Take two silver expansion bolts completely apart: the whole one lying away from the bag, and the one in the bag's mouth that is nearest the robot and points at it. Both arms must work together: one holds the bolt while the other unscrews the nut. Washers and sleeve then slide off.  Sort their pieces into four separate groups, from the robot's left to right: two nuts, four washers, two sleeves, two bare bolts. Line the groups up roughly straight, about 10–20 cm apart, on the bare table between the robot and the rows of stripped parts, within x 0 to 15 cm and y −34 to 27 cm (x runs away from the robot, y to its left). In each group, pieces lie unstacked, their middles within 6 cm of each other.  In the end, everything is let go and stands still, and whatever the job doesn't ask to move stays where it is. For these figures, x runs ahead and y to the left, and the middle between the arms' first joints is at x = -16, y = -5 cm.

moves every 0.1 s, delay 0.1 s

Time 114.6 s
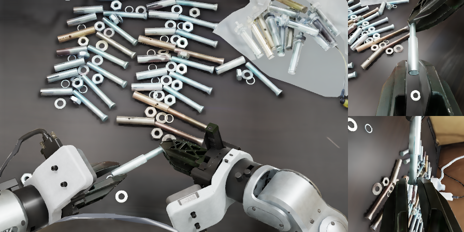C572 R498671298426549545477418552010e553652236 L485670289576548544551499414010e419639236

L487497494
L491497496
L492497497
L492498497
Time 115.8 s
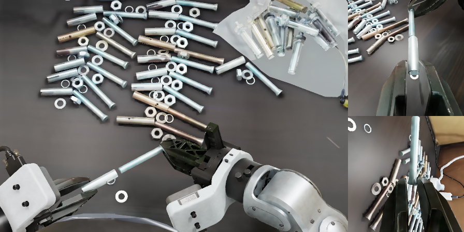C572 R498671298426549545477418552010e553652236 L477668284576547544551499414010e416631228

L499502500
L499502499
L499502500
hold
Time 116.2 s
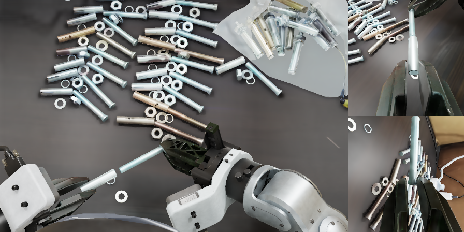C572 R498671298426549545477418552010e553652236 L476668284576547544550500414010e415630229

hold
hold
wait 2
R504501498494505502491
R507503497487510504491
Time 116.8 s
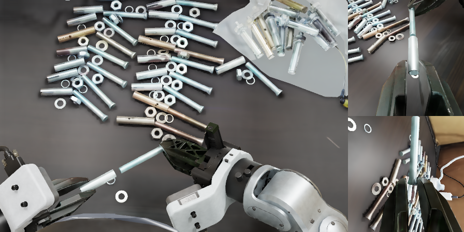C572 R498671298426549545478418553010e553652235 L476668284576547544550499414010e415630229

R510503495483513505491 L506504500
R511504495482514505491 L512507501501500499491
R513504494482515505491 L516511500
R513504494482515505491 L516514499500500499490
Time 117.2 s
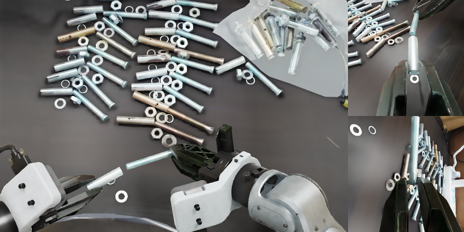C572 R501672296430555546491429570010e551653232 L479669285577545545551499414010e416632230

R513504493482515505491 L516515498
R513505493482515505491 L516515498500501500491
R513506493482515505491 L517514498
R514506493482515505491 L517514499501501500490
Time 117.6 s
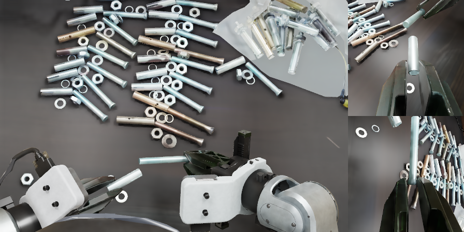C572 R506674294435561546508446584010e549655229 L485673286578544545551499414010e419639232

R515506492482516504491 L517514499
R516506491482516504491 L517514499501501499490
R517507490483517504491 L518513499
R518508490483518504491 L518512499
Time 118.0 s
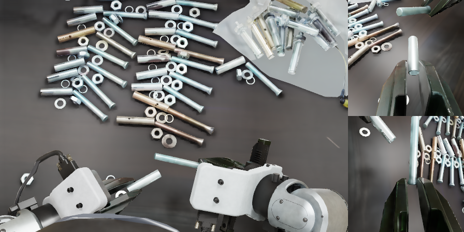C572 R510675292439566544527466590010e546656227 L491677286578542545550499414010e423645233

R518508490484518503491 L518511499501501499490
R519508491484518503491 L517513498
R521509489485519503491e507497496 L516512499501501499490
R522510488485519503491e509496496 L517510500
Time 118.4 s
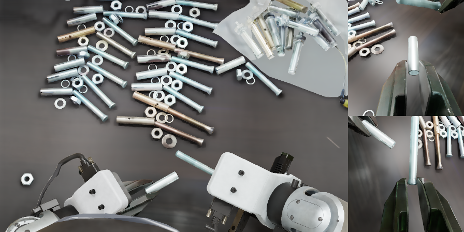C572 R516677290445571543547484587010e545656226 L496681286579541545550498414010e427650234

R522510486486520502491 L516510500502502499490
R521510486487520503491 L517510499
R527511486489522501491 L516510499502502499490
R531512486490522499491 L515508499
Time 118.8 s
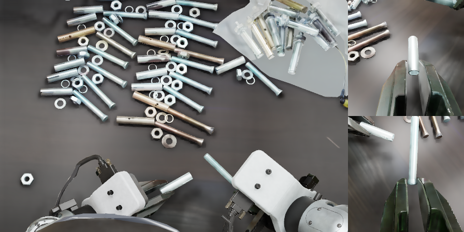C572 R524680286452576543566500575010e546655224 L501685287580540545550499413010e431653236

R533512485494523497491e501496482 L510507499
R533512485496521496491e499496479 L507505498
R524508488498515497491 L505502498501501499490
R520507492501512496491 L504500499
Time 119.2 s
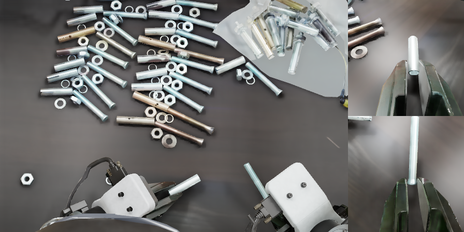C572 R534684281465581547583504555010e546654218 L503688287580540545550499413010e434655236

R518507492502511495491 L504500499
R516507492502510494491 L505500498
R514505494502507494491 L505500498
R511504495501505495491 L505499498
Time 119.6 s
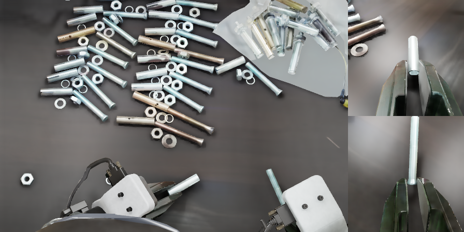C572 R540686279475581553590500543010e543654214 L503689287579540546550499413010e434655236

R508506496499505497491 L505499498
R504508497497506499491 L506499498
R503511496495507501491 L505499498
R503512496494508501491 L505500498502502498490
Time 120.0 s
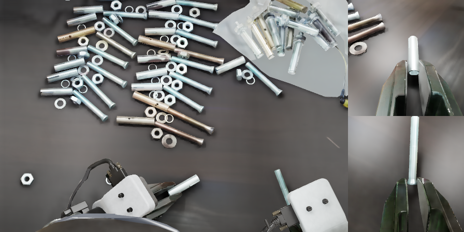C572 R542687279479581555593499537010e541655213 L503690287579540546550499414010e434655236

R502511496494506501491 L505499498502502498491
R502508495495504499491 L505499498
R501505495497501499491 L505498497
R500504496 L505497498
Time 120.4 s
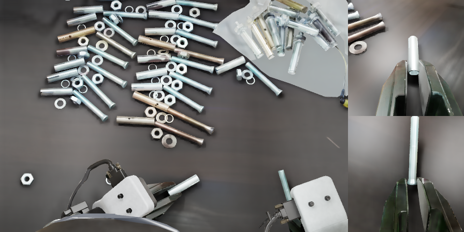C572 R542690278481583552595502531010e540655215 L503691287580539546550499413010e435655236

R500503497 L505497498
R500503497 L505497498
R501502497 L504498498
R500501498 L503498499
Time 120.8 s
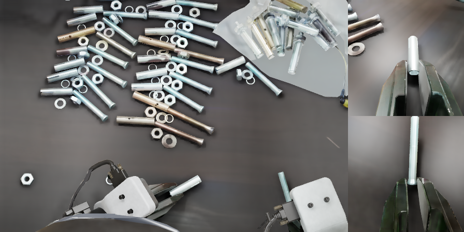C572 R542690278481584552595502531010e540655215 L504690287580539545549499413010e435656236

L502498499
L501498500
hold
hold
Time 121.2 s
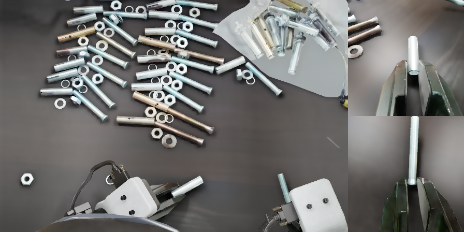C572 R542691277482584551595502531010e540655214 L504690287581538545549500413010e435656236

hold
R500500500500500500514 L500500500499500500514
R500500500500500500513 L500500500499500500509
R500500500500500500510 L500500500500500500507
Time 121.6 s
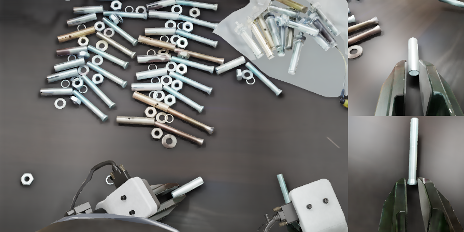C572 R542691277482584551595502531016e540655214 L504690287581538545548500413015e435656236

hold
hold
hold
R501485508500498499500 L493483500501499499515
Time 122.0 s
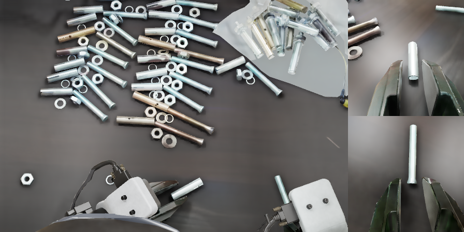C572 R542691277482584551595502531021e540655215 L504690287581538545548500412019e435655236

R502469516501496498500 L486465499501499497515
R503474528501496497500 L479459502503498493509
R502490533500499498500 L477464506505497490500
R502503537499500499500 L474469509506497489500
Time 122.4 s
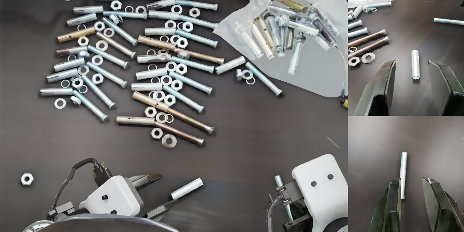C572 R542682285482583553593498536021e547655223 L499681286582534546549500413033e430652234

R505505523 L482478508505498492500
R505504524499504499500 L482478508505498492500
R504502531500507499500 L479477507505497491500
R505501541500510499500e481499540 L471475508506496490500
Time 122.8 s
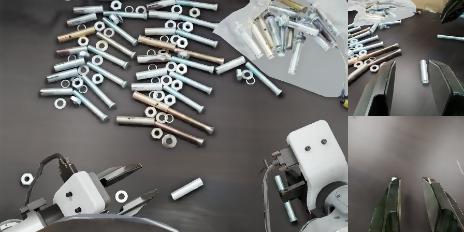C572 R543683295483583552593496536021e546655234 L493673288584523550551499414033e426648231

R505503525499508500500e484500526 L480482507505497493500
R508504525499511500500 L489490506503498497500
R509501532500515500500 L496497503
R505500534500515501500 L496500502
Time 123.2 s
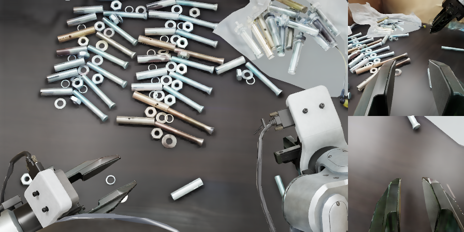C572 R543684306489583554597497525021e540655244 L487668289584514553553499415033e424646228

R506502531499517501500 L497501501
R506502530499519501500 L497501501
R503501524500514502500 L498501501
R503502520499513502500
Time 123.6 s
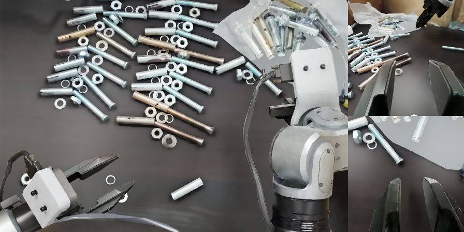C572 R544684318500583555600497505021e533651256 L487668290584514553553500416033e424645228

R503500519500513501500e481485520
R498499521501512502500e481482521
R501500514500509500500
R503498513501507500500
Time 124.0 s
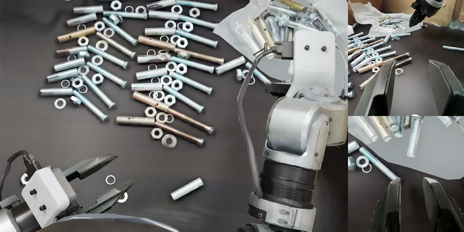C572 R545685323507584554599500488021e527646262 L486668290584515553554500416033e424645228

R498496514501506501500
R495495515502505502500
R494496515502505502500
R495495515502505501500
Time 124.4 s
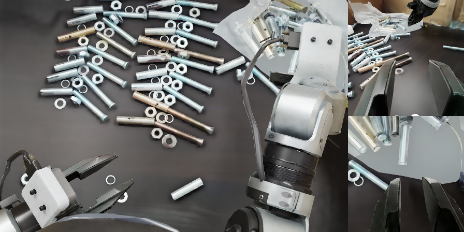C572 R547686326512585552598500479021e525643265 L486668290583515553554500416033e424645228

R494494515502505501500
R494494513502503501500
R494494510
R494493509
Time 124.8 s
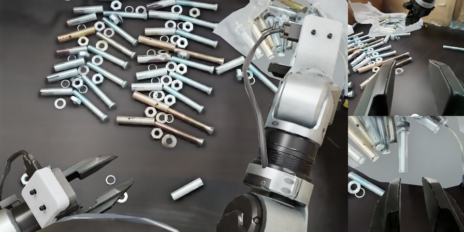C572 R547687328515585551596500472021e524640268 L486668290583515553554500416033e424645228

R495491509503498500500
R495491509503498500500
R495490509503498500500
R496492507
